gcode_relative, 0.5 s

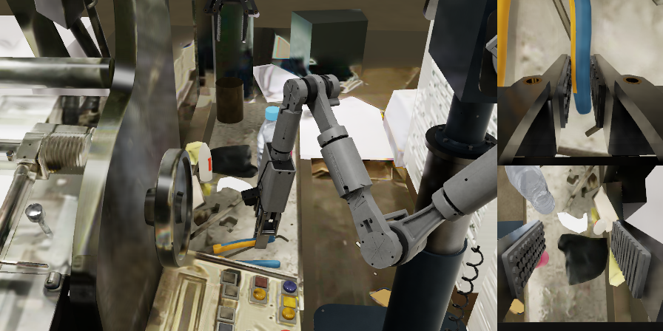R 483 -55 333, 2 47 -88, 100 -5 0, 49. L 400 252 22, 16 2 -99, 19 -98 1, 13. Camera 381 1021 699, 5 -84 -55, -100 -6 0

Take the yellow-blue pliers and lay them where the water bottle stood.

T1 G91 G1 X0.0 Y0.0 Z0.0 A0.0 B0.0 C0.0 S52.4
T2 G91 G1 X-20.4 Y-6.0 Z40.6 A0.3 B0.6 C-10.5 S0.0
